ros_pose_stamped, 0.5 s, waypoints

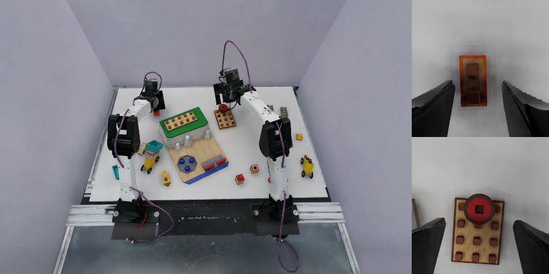R 548 -105 134, 69 19 -70, 27 -96 0, 76. L 565 275 50, 69 12 -71, 18 -98 1, 56. Camera -173 14 950, 51 -2 -86, -1 -100 1
right_pose: {position: {x: 0.5479, y: -0.1054, z: 0.1343}, orientation: {x: -0.913, y: -0.126, z: -0.384, w: 0.053}}
right_gripper: {position: 0.0759}
left_pose: {position: {x: 0.5647, y: 0.2745, z: 0.0501}, orientation: {x: -0.922, y: -0.084, z: -0.378, w: 0.030}}
left_gripper: {position: 0.0564}

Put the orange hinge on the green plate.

right_pose: {position: {x: 0.5489, y: -0.1054, z: 0.1363}, orientation: {x: -0.915, y: -0.127, z: -0.379, w: 0.052}}
right_gripper: {position: 0.0757}
left_pose: {position: {x: 0.5628, y: 0.2782, z: 0.0228}, orientation: {x: -0.926, y: -0.084, z: -0.367, w: 0.034}}
left_gripper: {position: 0.0551}
